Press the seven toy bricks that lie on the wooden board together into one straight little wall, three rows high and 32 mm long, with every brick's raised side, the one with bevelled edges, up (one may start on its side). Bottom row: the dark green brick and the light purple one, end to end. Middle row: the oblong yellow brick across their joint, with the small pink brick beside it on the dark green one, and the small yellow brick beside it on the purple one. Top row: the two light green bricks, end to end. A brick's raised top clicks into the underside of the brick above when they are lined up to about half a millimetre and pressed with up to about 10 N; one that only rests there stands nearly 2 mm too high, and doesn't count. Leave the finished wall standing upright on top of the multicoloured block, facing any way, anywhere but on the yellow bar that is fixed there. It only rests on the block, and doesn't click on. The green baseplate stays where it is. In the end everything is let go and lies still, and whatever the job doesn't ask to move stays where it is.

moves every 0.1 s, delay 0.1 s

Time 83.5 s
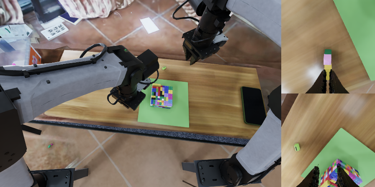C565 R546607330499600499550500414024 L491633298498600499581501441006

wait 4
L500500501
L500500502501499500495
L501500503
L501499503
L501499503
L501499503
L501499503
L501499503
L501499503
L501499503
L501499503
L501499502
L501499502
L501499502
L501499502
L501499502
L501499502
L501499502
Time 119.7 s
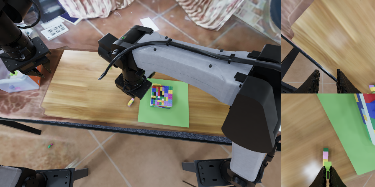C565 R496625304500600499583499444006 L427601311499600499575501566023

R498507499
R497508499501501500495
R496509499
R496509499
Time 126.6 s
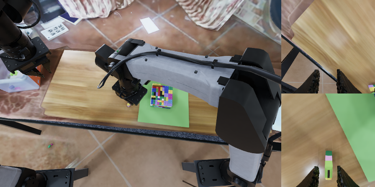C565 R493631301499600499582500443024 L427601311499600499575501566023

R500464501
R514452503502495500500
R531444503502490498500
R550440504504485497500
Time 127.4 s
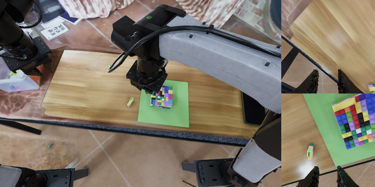C565 R508610304498600501589502455024 L430601312499600499576502565027

R584466508507475494500 L573520537500511500500
R585470508508475495500 L568523535500509500500
R585472508509474496500 L566523538501508499500
R587476509509473496500 L563529539501509499500
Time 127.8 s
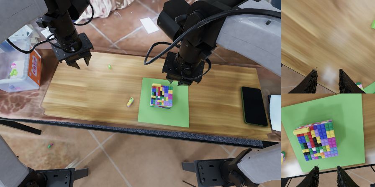C565 R533603307499600505595502470024 L454609325499600499585502552028

R587479510509472496500 L560534537499510500500
R587483510510472497500 L535535524498509501500
R585486510510471498500 L511533511497508502500
R554487508509475499500 L493527501496505502500
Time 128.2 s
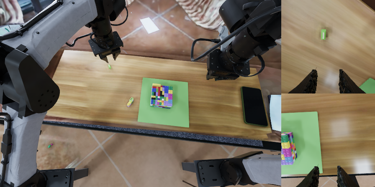C565 R562600310501600508599501486024 L473620338500600501590500543028

R523487507509479499500 L491525507499503501500
R500488505508483500500 L492526511
R497488504507489501500 L493526512
R498488503507493501500 L495523511
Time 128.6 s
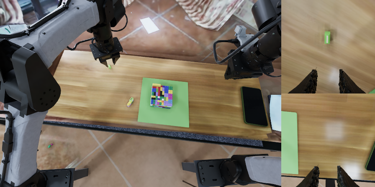C565 R573600311500600509600500499024 L471625338499600498591502541028

R498488503507494501500 L496521509
R498488503507495501500 L497516507
R498488503507496501500 L497513505
R498488503507496501500 L497512504
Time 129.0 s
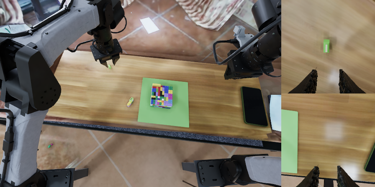C565 R573600311500600509600500502024 L470628339499600498591501541028

R498488503507496501500 L497512504
R498488503507496501500 L497512503
R499488503507497501500 L497511503
R498488503507497501500 L497511503
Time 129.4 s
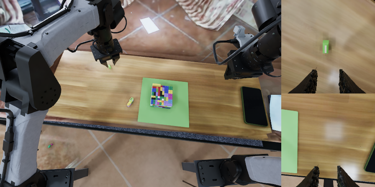C565 R573600311500600509600500502024 L470628340499600499591501541028

R499489503506497501500 L497511503
R499491503505497501500 L497511503
R499492503505498501500 L497511503
R499492503505498501500 L497511503
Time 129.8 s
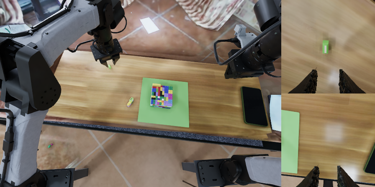C565 R573599311500599511600500503024 L471628340499600499591501541028

R499492503505498500500 L497511503
R499492502505498500500 L497510503
R500492502505498500500 L497507502
R500492502505498500500 L498503502
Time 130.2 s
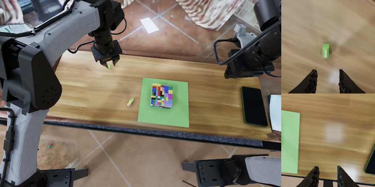C565 R573599311499599511600500503024 L470631340499600498592502540028

R500491502505498500500
R500491502505498500500
R500491502505498500500
R500491502505498500500
R500491502505498500500
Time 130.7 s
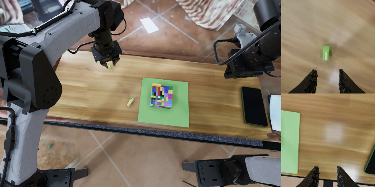C565 R573599311499599511600500504024 L470631340499600498592502540028

R500492502504499500500
R500496502
R500499502
hold
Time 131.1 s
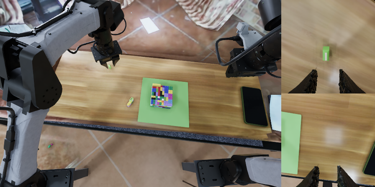C565 R573597311499599515600500505024 L470631340499600498592502540028

hold
L498504502
L497507503
L496510503
L497508503500499500500
L498509503
L498509503
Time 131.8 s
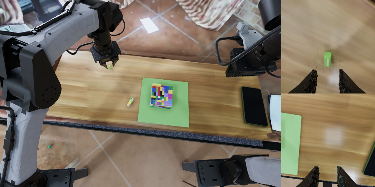C565 R573597311499599515600500505024 L469633341499600499591501540028

L498511502
L498511502500499500500
L498510502
L499507502
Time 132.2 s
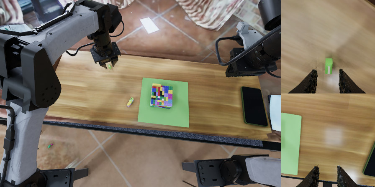C565 R573597311499599515600500505024 L468635342499600499591501541028

L500504501
L501503501
L500503500
L501503499
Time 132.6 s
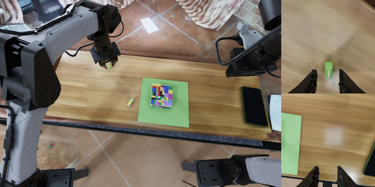C565 R573597311499599515600500505024 L468636342500600499591501541028

L501502500
L501502500
L500502499
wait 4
L501501500499499501472
L501501500499499501472
L501500500499500500490
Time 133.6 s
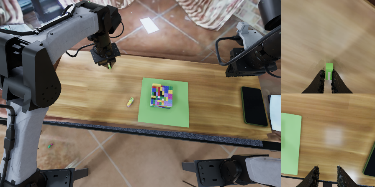C565 R573597311499599515600500505024 L468637342500600499591501541009

L500500500499500500495
L500500500499500500495
L501500499499499501495
L501500499
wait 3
L500490499
L500481499
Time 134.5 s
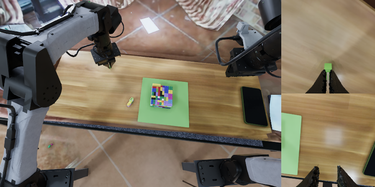C565 R573597311499599515600500505024 L468637343500600499591501541006

L499468497
L498458495
L506455472498510501495
L513457450496521502495
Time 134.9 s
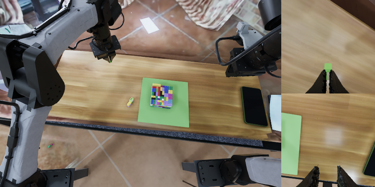C565 R573597311499599515600500505024 L469629346501600502591498541006

L519460430496530503495
L530447428501536499495
L534445431505538497495
L533451436506537495495
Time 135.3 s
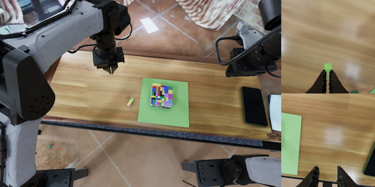C565 R573597311499599515600500505024 L474623325496600493599506516006

L531464437505537495495
L531474437505537496495
L532484438505537495495
L533491439505536494495
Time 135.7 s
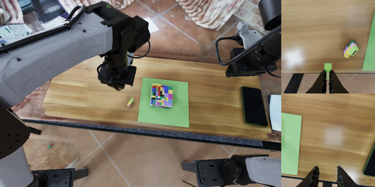C565 R573597311499599515600500505024 L484616303494600494597505478006

L522500466505531493495
L512507493505527493495
L506510512505517492495
L503512517505510493495
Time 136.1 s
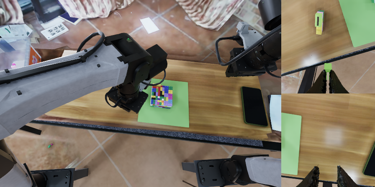C565 R573597311499599515600500505024 L490620291493600495586503449006

L503511514505506494495
L503512511504504495495
L503509509503503496495
L502507508502502497495
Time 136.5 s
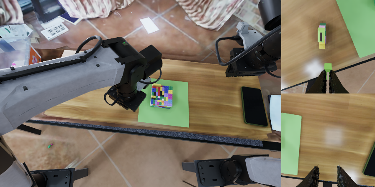C565 R573597311499599515600500505024 L490625294497600497583501444006

L502504505502502498495
L501502503
hold
hold
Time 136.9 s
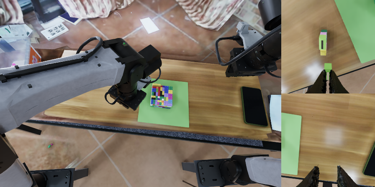C565 R573597311499599515600500505024 L491626296497600498583501444006

hold
L500504502
L499506504
L499507505501500498495
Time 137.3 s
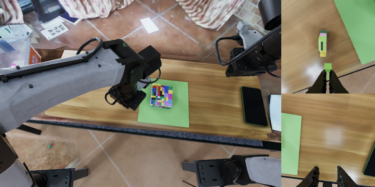C565 R573597311499599515600500505024 L491627296498600499582501443006

L500507506
L500508506
L501507504500499499495
L501506503
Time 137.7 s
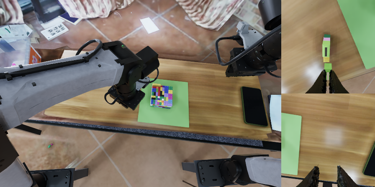C565 R573597311499599515600500505024 L490629297498600499583501444006

L500505503
L500503502
hold
hold
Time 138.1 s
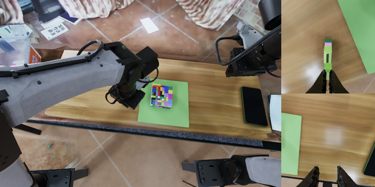C565 R573597311499599515600500505024 L490630298498600499583501444006

hold
hold
hold
hold
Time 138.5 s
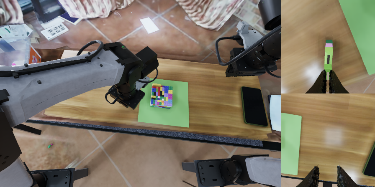C565 R573597311499599515600500505024 L490631298499600499583501444006

hold
L501500499
L501501499
hold
L500502499
hold
L501501500
hold
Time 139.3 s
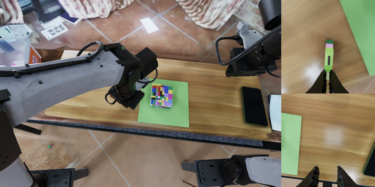C565 R573597311499599515600500505024 L490631298498600499583501444006

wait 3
L502500501
L503499502501500499495
L504499503
L504499503502500498495
L504499503
L503499502
L503499502
L503499502
L503499501
L502499501
hold
hold
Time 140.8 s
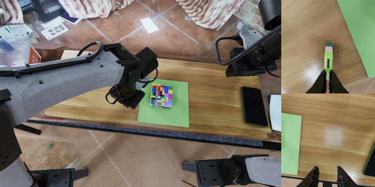C565 R573597311499599515600500505024 L490631299500600500583500444006

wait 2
L500500500
L501501500
L499504499499500501495
L498507497498500502495
L496511495497500503495
L494516494496500504495
L492520491495500505495
L490524490494500506495
L488529487492500508495
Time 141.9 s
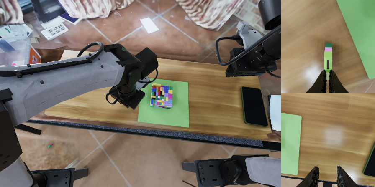C565 R573597311499599515600500505024 L491632299500600500583500444006

L485534484491500509495
L485533485491500509495
L485533485491500509495
L493515493496500504495
L501498501501500500495
L501498501
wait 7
L501490500
L501480500
L502467501
L501455501
L512441496500502500495
L521432490498505501495
L537435484498506502495
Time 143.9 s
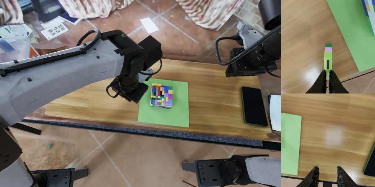C565 R573597311499599515600500505024 L494620302503600503583500444006

L546452474495508505495
L549485470494507506495
L548506472496506505495
L524520482495503507495
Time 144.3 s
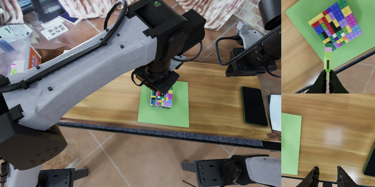C565 R573597311499599515600500505024 L515605301508599507576498435006

L507524493495502508495
L494522500495500507495
L492520505497500504495
L492516505497500504495
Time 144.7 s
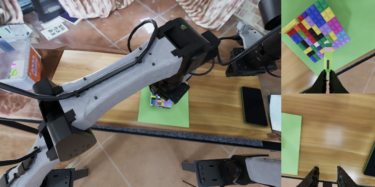C565 R573597311499599515600500505024 L520614299503600503574500433006

L496516506497500504495
L501509506
L502507504
L499502500
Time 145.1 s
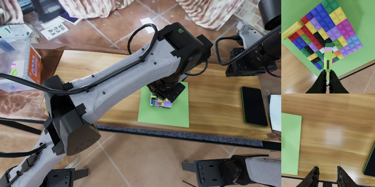C565 R573597311499599515600500505024 L519619301499600501574501433006

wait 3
L499502501
L499505502
L499506503
L500508503
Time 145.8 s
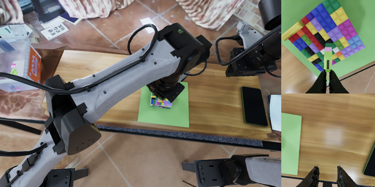C565 R573597311499599515600500505024 L519620301499600501574501433006

L500509502
L501510501
L500509501
L501507501
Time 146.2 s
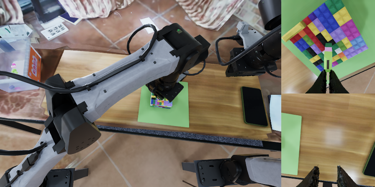C565 R573597311499599515600500505024 L518621302499600500574501433006

L500506500
L500506500
L500506500
L500506500
L500506500
L500505500
L500504500
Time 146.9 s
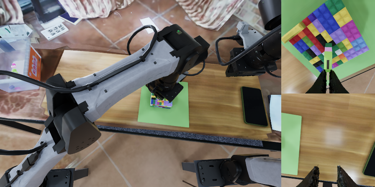C565 R573597311499599515600500505024 L518621302498600500574501433006

L500504500
L501504500
L500504500
L501504501
L501504501
L501504501
L501503501
L502503501
L502503501
L501503501
L501503501
L501503501
L501503501
L501503501
L501503500
L501503500
L501504501
L501505501
L501505501
L500505501
